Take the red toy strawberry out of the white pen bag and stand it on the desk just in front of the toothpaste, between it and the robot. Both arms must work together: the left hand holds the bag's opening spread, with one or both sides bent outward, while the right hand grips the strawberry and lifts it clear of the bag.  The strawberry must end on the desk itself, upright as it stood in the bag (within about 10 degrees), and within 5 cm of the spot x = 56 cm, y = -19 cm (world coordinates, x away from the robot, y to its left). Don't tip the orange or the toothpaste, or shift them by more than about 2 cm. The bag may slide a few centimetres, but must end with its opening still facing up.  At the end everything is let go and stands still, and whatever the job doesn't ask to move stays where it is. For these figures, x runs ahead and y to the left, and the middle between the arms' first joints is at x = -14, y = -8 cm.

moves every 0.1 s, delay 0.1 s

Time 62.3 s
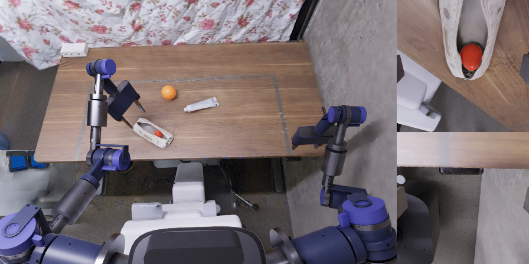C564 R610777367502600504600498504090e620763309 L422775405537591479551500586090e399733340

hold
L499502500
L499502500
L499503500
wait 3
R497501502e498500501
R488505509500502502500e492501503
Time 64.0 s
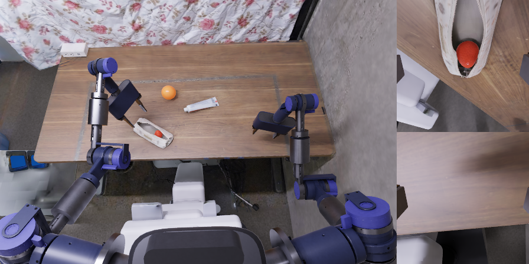C564 R558787392486599509596515479090e590759317 L422775405537590479550500586090e399732341

R389503525503509507500e445483510
R389500519503508506500e447480508
R386495511504508506500e447477506
R389491504504508506500e450476503
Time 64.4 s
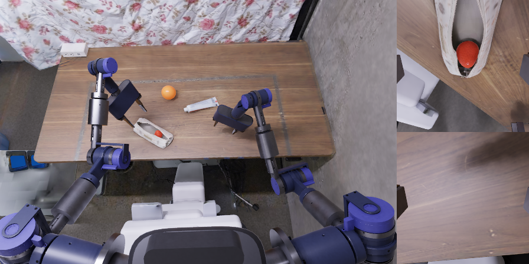C564 R517788398479597515591524467090e570753320 L422775405537590479550500586090e399732340

R395489497504507506500e453475501
R406488493505506505500e458476498
R413488489505505505500e461477496
R424489487505505504500e466479495
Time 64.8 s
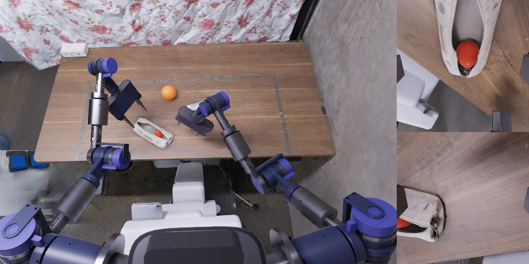C564 R470784395473593524583535457090e550742319 L422775405537590479550500586090e399732340

R437490486504504504500e472481495
R450491488504503503500e478485495
R465493491503502502500e484488496
R480496494e491493498
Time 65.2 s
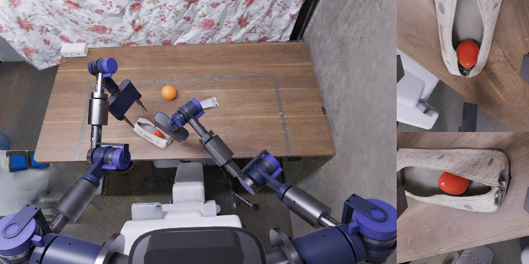C564 R450781390470591530579541455090e541736317 L422775405537590479550500586090e399732340

R493498497e497498499
R498499500
hold
hold
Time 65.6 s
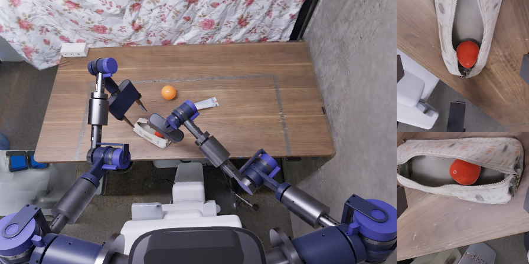C564 R447780389470590531579542455090e539734317 L422775405537590479550500586090e399732340

hold
hold
R499502501500501500466 L501505501500500500460
R498503502500500501466 L502511501500500500460
R498503502500500500484 L501510500500500500460
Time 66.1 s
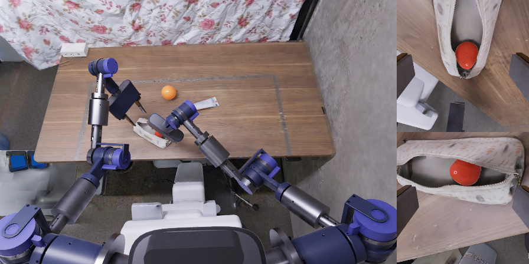C564 R446780390470590531579542455060e539734317 L422777406537590479550500587055e399732340

R498503502 L500511500500500500460
R498503503e505498509 L501513501500500500464
R498503502e507499510 L501510501500500500481
R498503503 L501510501
